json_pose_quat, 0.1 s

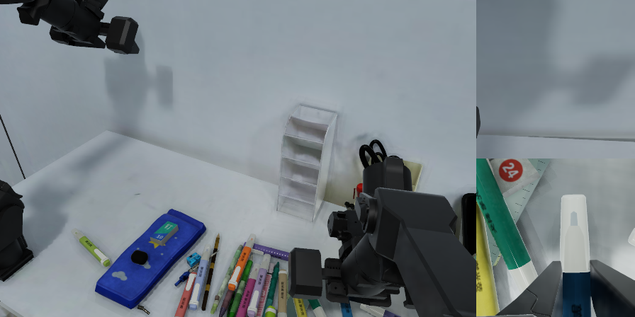R 164 -243 57, 29 21 -93, 41 -91 -8, 10. L 358 311 290, 78 -1 -63, 0 -100 2, 86. Camera -221 -263 536, 74 38 -56, 45 -89 0
{"right": {"position": [0.164, -0.243, 0.057], "rotation": [0.077, -0.963, -0.199, -0.166], "gripper": 0.010}, "left": {"position": [0.358, 0.311, 0.290], "rotation": [0.010, 0.903, 0.006, 0.431], "gripper": 0.086}}

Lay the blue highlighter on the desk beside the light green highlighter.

{"right": {"position": [0.163, -0.243, 0.061], "rotation": [0.079, -0.962, -0.201, -0.169], "gripper": 0.003}, "left": {"rotation": [0.010, 0.902, 0.007, 0.431]}}
